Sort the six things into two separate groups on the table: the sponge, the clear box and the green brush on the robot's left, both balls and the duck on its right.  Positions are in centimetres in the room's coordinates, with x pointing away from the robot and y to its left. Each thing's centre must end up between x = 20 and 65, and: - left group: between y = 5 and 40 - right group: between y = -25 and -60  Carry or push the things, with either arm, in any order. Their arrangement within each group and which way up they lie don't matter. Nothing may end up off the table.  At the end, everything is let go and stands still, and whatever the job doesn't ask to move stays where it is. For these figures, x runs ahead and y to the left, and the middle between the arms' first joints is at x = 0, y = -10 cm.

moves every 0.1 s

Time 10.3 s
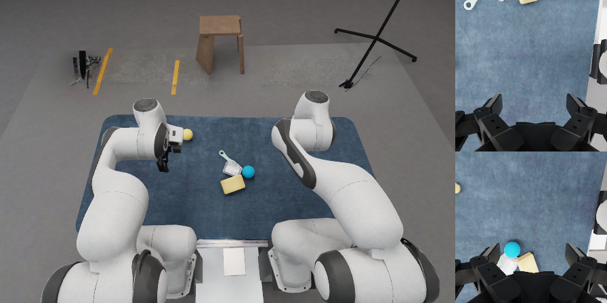C559 R558718372498600498504498400085e565633256 L434721367499600498500498400085e438633250

R495507502
R490514505
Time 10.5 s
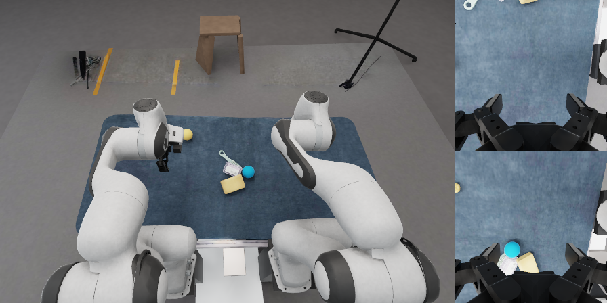C559 R557720373498600498504498400085e565633257 L434721367499600498500498400085e438633250

R480529511
R473538515501500499500
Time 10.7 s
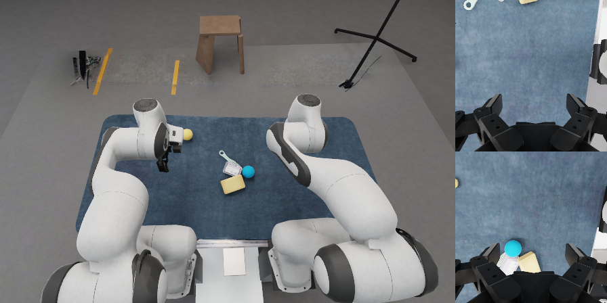C559 R552726375498600498505498400085e564631261 L434721367499600498500498400085e438633250

R467547517
R465549518
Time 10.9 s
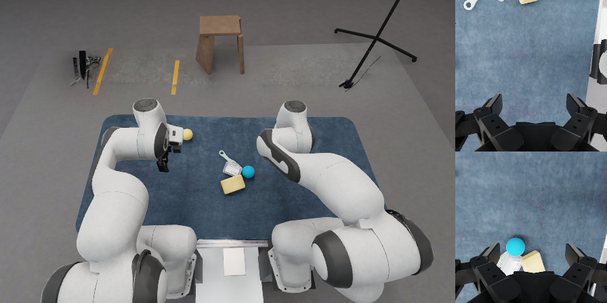C559 R545736378499600498505498400085e563628269 L434721367499600498500498400085e438633250

R465550519
R465550520501501499500
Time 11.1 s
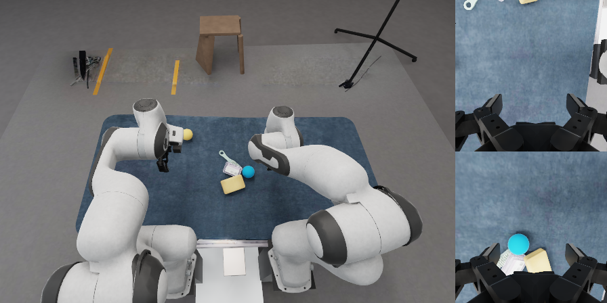C559 R538747381499600498505498400085e561626281 L434721367499600498500498400085e438633250

R466550519
R467550518
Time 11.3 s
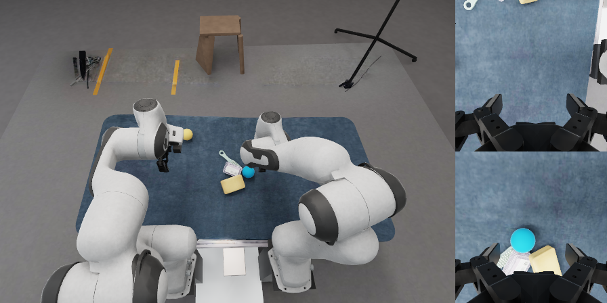C559 R530757384500600499504499400085e558626294 L434721367499600498500498400085e438633250

R473548517
R476546515501500499500
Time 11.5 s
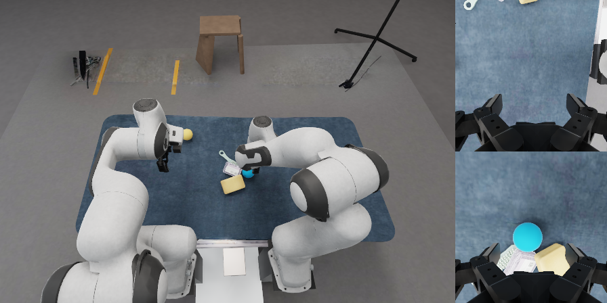C559 R525767387500600499504499400085e556627306 L434721367499600498500498400085e438633250

R486533509
R493524504
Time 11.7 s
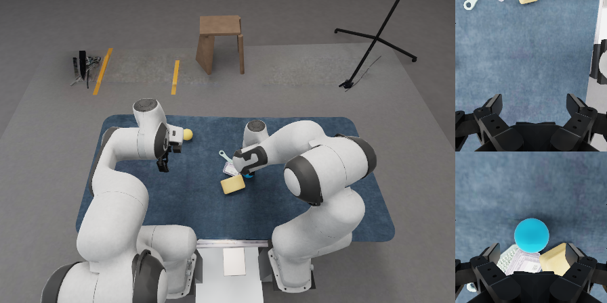C559 R522774388500600500504500400085e554629314 L434721367499600498500498400085e438633250

R500509502
R501503502
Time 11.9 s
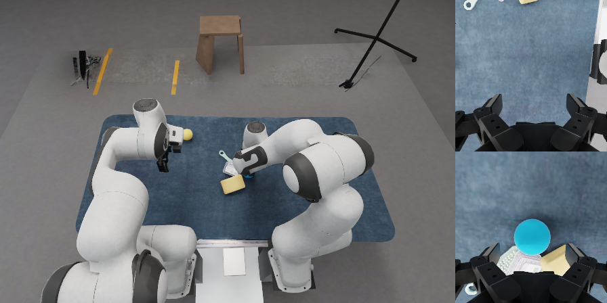C559 R522776389500600500504500400085e554630316 L434721367499600498500498400085e438633250

hold
hold
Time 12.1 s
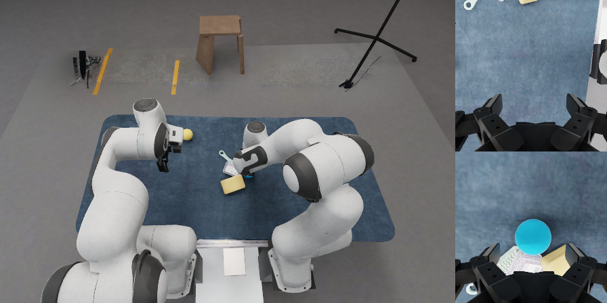C559 R522776389500600500504500400085e554630316 L434721367499600498500498400085e438633250

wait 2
R501511499
R501521499
